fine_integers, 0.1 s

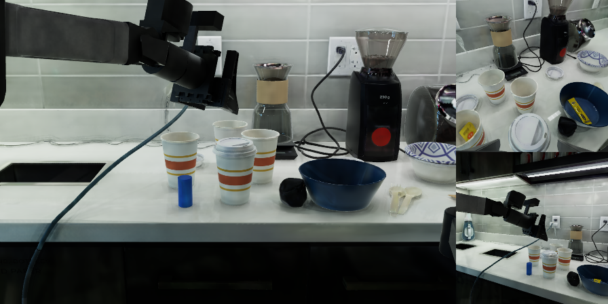R 560 10 209, 94 2 -35, 2 -100 0, 74. Camera -123 -501 374, 78 56 -28, 58 -81 0
55983,1019,20858,-25710,-298,-17884,7400

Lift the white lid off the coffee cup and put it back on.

55451,973,20194,-25924,-354,-17660,7399
